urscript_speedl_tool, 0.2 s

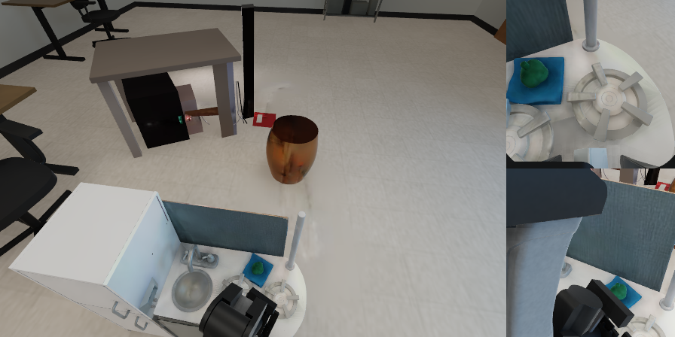R 26 981 210, 42 65 63, 83 0 -56, 68. Camera 1031, 0 73 69, 100 0 0

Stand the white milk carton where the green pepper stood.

speedl(in_tool([0.002, 0.000, 0.014, 0.00, 0.08, 0.01]), a=5)
rq_move(21)
